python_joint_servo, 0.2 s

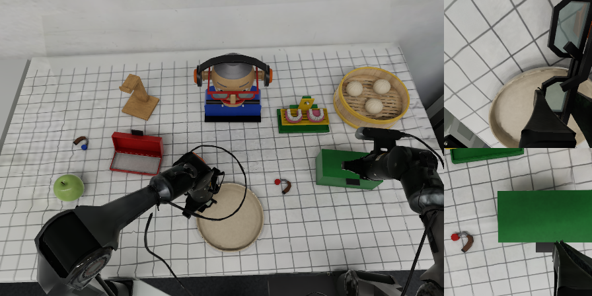R joints -11 75 -49 2 50 -4, 275 -347 139, 31 -4 -95, -14 -99 0, 0. L joints -45 101 -67 1 58 -102, 231 67 69, -1 -1 -100, 82 -57 0, 31. Camera 4 3 857, 44 1 -90, -3 -100 -3
right.servo_j([-0.187, 1.302, -0.854, 0.037, 0.877, -0.070])
right.gripper.move(0.000)
left.servo_j([-0.790, 1.766, -1.161, 0.023, 1.008, -1.776])
left.gripper.move(0.031)

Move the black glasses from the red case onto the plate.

left.servo_j([-0.910, 1.793, -1.227, 0.046, 1.053, -1.806])
left.gripper.move(0.025)
